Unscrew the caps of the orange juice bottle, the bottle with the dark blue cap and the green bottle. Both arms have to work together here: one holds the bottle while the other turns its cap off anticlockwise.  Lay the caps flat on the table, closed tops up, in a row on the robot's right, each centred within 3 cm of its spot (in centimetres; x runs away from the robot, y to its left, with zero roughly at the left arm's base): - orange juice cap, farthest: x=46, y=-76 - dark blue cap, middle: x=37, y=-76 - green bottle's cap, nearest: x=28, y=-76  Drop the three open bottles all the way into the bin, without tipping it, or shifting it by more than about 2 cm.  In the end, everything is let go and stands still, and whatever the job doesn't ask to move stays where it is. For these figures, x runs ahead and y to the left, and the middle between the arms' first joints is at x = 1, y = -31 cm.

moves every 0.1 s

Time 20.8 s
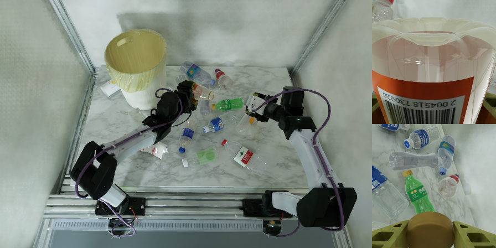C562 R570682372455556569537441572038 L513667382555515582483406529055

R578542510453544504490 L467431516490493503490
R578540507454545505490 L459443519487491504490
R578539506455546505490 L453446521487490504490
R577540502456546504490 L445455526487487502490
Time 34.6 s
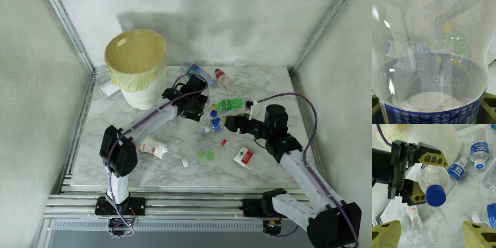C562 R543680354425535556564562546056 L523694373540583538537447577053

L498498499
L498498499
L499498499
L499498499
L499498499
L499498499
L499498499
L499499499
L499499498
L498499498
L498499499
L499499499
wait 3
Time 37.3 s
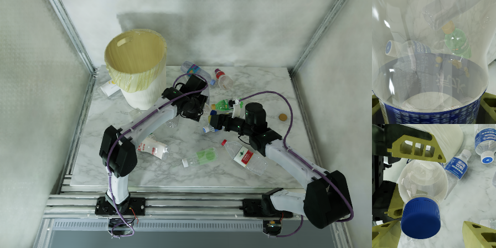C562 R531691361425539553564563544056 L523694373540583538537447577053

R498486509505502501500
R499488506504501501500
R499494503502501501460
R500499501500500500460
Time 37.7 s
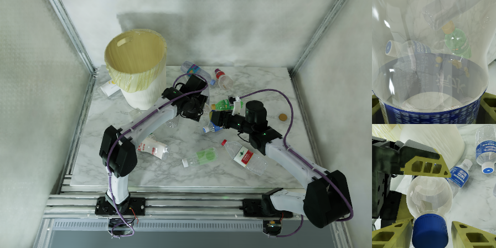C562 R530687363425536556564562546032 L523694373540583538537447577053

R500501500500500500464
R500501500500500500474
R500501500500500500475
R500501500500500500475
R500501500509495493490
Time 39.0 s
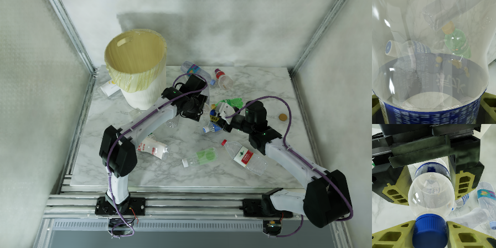C562 R530687362424534556541457581027 L523694373540583538536448577053

R501501498566471453490
R506499495548478466490
R510497491530486478490
R523494483514493488490 L502500499
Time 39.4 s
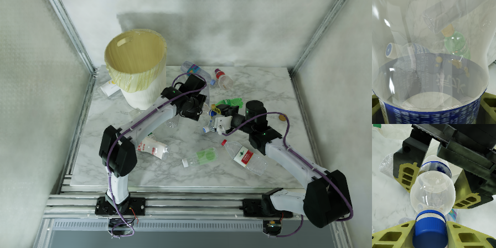C562 R530687361424533556506418557027 L522694374540583538536448577053

R534489474505497493490 L502500499
R555496478490510496490 L499493501502500499490
R569510482475520497490 L496487503503498498490
R578529489459530499490 L488467509506495495490
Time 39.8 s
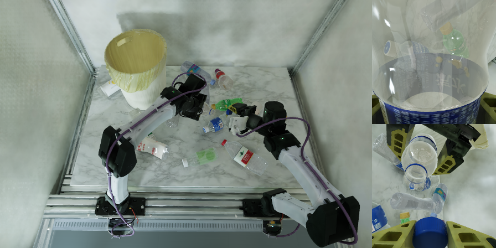C562 R547681360433536565512419557027 L522692373541582539535446577053

R582536494450538502490 L481448515509492493490
R584536494448544504490 L475432521512489490490
R585541493446548505490 L468426524512487490490
R586545490446550507490 L463430525511485490490
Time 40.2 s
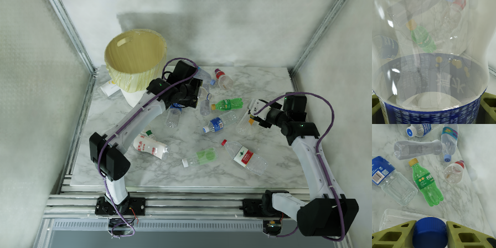C562 R574684366462562569545447572027 L516669379547570553523432570053

R586544487447551507490 L462436526510485491490
R585541484450552508490 L456445529509483492490
R583539482451553507490 L452450533508482493490
R578543479453552507490 L445459538508480493490
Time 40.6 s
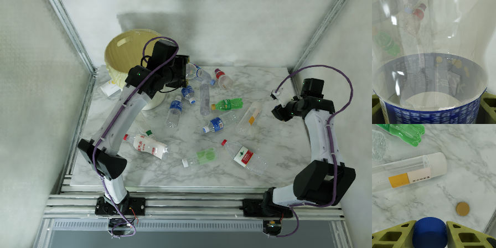C562 R604693372490586551582478553027 L503645387546556569504421561053

R575546477454551507490 L441467543507479494490
R562559473457546506490 L438487549505478495490
R551568471461540506490 L436497554504478496490
R529577468467530505490 L435510558502478496490
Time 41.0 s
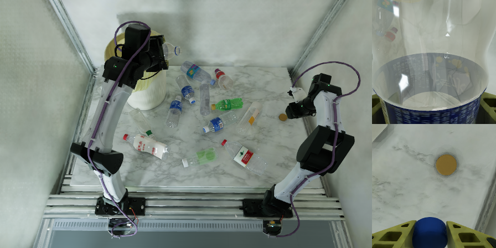C562 R626712374502598521598494517027 L483634398534547581488416554053

R516580469473522504490 L435512562504479496490
R506567472481514503490 L436513561505480496490
R503558475486509502490 L438512559506480497490
R502542479490506502490 L447509553507483497490
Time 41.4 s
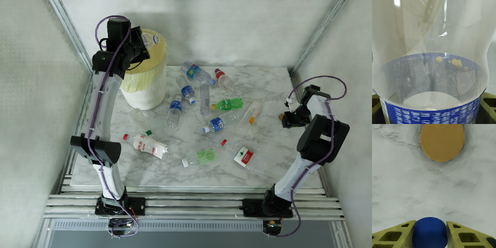C562 R629731371502600506600497505027 L462637412519545587476416548053

R501531482492505502490 L454508548506485498490
R500523481493504502490 L466507538505488498490
R498520479492503503490 L474506531505490498490
R497517476491503503490 L483508523503493498490
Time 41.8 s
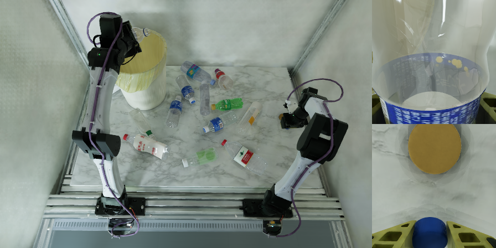C562 R630735373504600508600496503027 L454637419511542590471415543053

R497515476490502504490 L488508520503494499490
R496514474490502504490 L490510519502495499536
R496514474490502504490 L490511519502495499536
R496513474490502504490 L490512519501495499528
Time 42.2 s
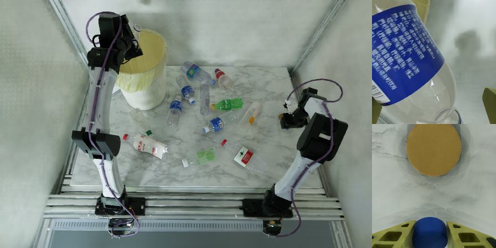C562 R630736373504600509600496503027 L453636420511540591470414541087

R496513474490502504490 L490513518501495499500
R496510477491502504490 L492514516500496499500
R496507482492501503490 L494511511
R495503486494501502490 L498508506
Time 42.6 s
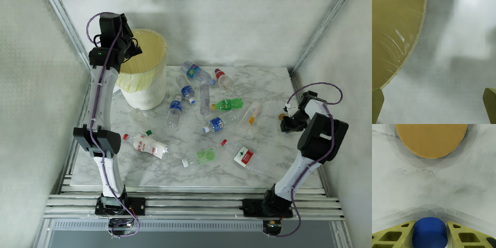C562 R630739369502600503600498501027 L451638424508538592468414539087

R496501490496500502490 L500506502
R497500494497500501490 L501505501
R498499498 L501505500
L501503499
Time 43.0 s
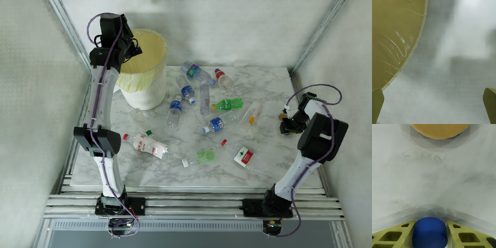C562 R629739366501600500600499501027 L451639424507539592468414539087

R500499502 L501502499
R500499502
R501499502
R501499502
R500499502
R500499502
R500499502
R500499502
R500499502
R500499502
R501499502
R501499502
R501499502
R501499502
R501499502
R501499502
R501499502
hold
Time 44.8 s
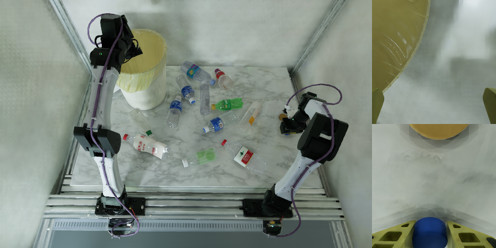C562 R629739366501600500600499501027 L451640424507539592468414540087

hold
hold
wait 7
R500500500500500500520 L506499494500503501500
R500500500500500500520 L512498489500505501500
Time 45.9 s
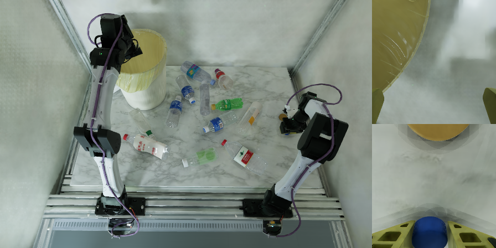C562 R629739366501600500600499501036 L451640424507540591468414540087

R499492500500501500517 L528495474502511502500
R498483501500503500500 L543491459503517502500
R495460501501507500500 L559482447507524502500
R492441499500511499500 L565471443512527501500
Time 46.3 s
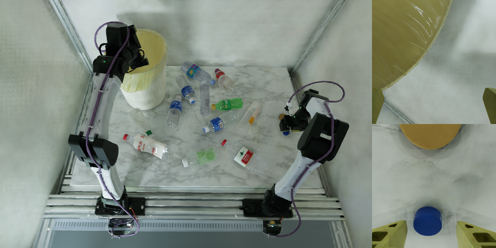C562 R630734368501600501600499497045 L462642412520543588475415547087

R482425499501516499500 L565478443514529502500
R472413498501519498500 L565489445514530502500
R453420500502525498500 L562507449515532503500
R439432501503531498500 L561518452517533503500
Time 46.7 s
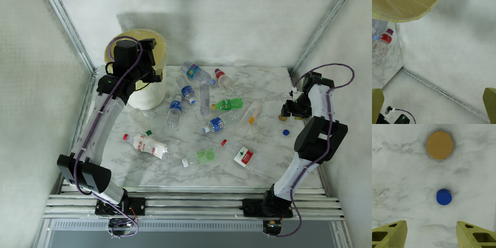C562 R622713374505600505598496480045 L481643393544537582490412546087

R427459501503536499500 L555530455519533502500
R423478504504540500500 L552533458523533501500
R425490508506542500500 L544537463526532500500
R429493514509544500500 L539537467529531500500
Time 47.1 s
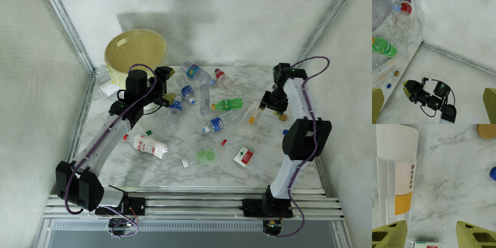C562 R595708378507600504588496452045 L494664379565533568506408539087

R431496519511544501500 L534535471530529499500
R431500524512544501500 L532533472531527498500
R431506528512544503500 L528524475530524497500
R430510530512543505500 L525523479527521497500
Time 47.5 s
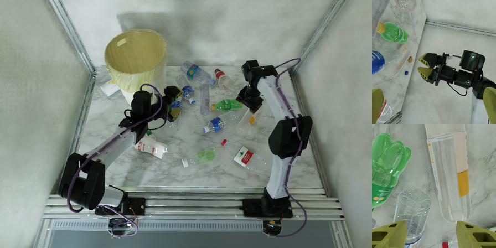C562 R571708384509599509565502424045 L501680372580521557512403519087

R432509530513543506500 L519515483522517498500
R433507530513541507500 L515507485519513498500
R443505526512537507500 L510498488515509498500
R452504521510532507500 L508498489511507498500
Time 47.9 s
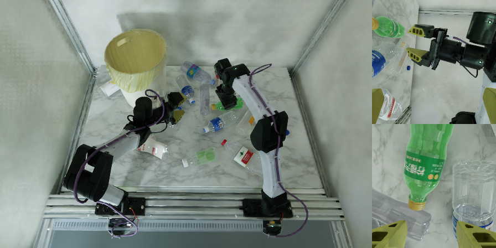C562 R548711392506598518536515408045 L504682369585512551511401505087

R470503513506525505500 L506501490507505499500
R482502508504519503500 L505506491504504500500
R495502501501513501500 L504509491502504501500
R501502498499508499500 L504510491502504501500
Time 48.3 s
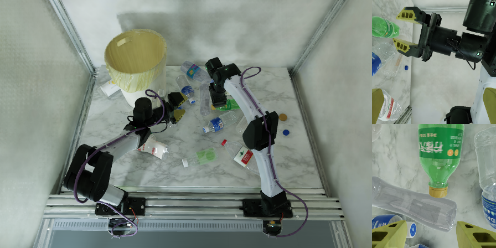C562 R541712396504597522519521404045 L504682368586510550511401501087

R503502497499505498500 L503508493501503500500
R502502497499503498500 L502504496
R502503497 L501500498
R502503497 L500498499
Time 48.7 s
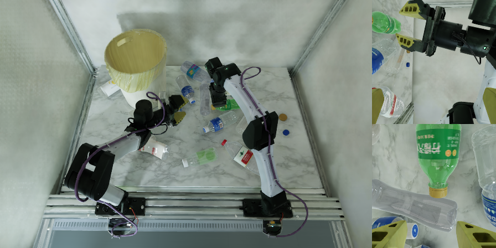C562 R541712395505597522516521403045 L505683367587509548511401500087

R502502497
R501502498
hold
hold
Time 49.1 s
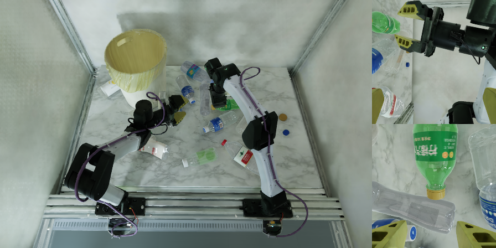C562 R542712395507597521515520403045 L505683367587509548510401500087

hold
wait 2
R501514502
R502527504498499499500
R503535507
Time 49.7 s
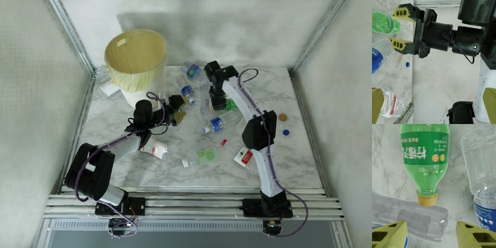C562 R543717393509598517516515402045 L505683367587509548511401500087

R501530513
R500520514503499502500
R498510513503499502500
R499503512504499502500
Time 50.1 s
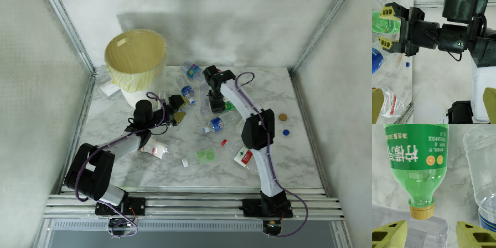C562 R542724394510598516516514402045 L505683367587509548511401500087

R500501510503499502500
R500499510504499502500
R500499509503499502500
R500499508503499502500
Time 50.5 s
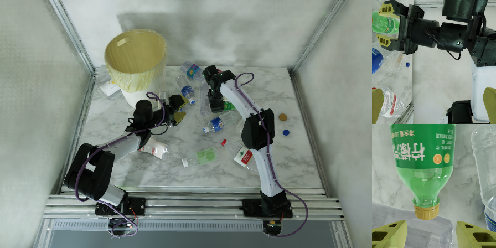C562 R542724395509598518516517403045 L505683367587509548511401500087

R502500505
R502505504
R501508502
R500514503
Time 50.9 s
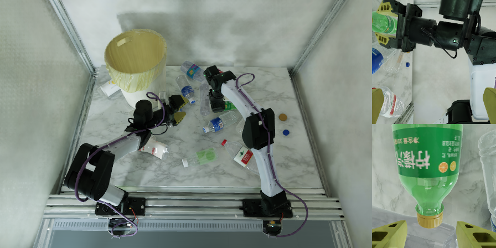C562 R543726397508598519516517403045 L505683367587509548511401500087

R500520504
R500523505
R500524505
R499521505
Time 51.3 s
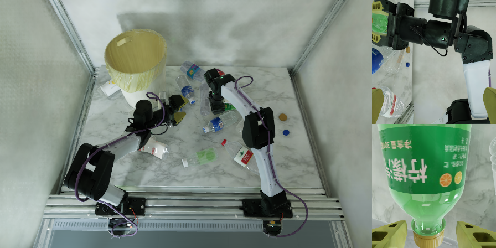C562 R544731398508598519516518403045 L505683367587509548511401500087

R499519504
R498513502
R498508500
R498506499
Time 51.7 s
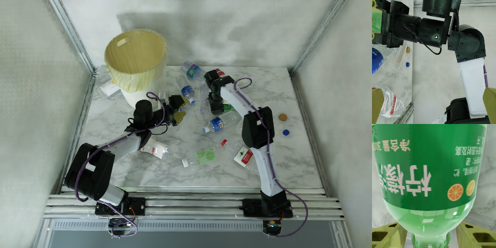C562 R543734399508598520516519403045 L505683367587509548511401500087

R499506498
R499506497498500500460
R499506497497500500460
R499505497498500500473
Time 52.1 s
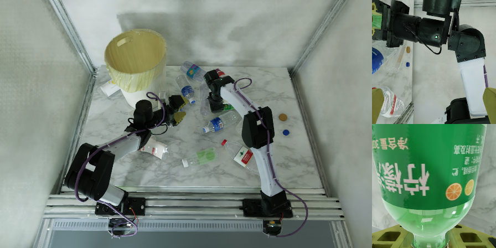C562 R543734399508598521516519403029 L505683367587509548511401500087

R499505498498500500473
R499504498498500500473
R500495498
R501485498
R504460497499499502490
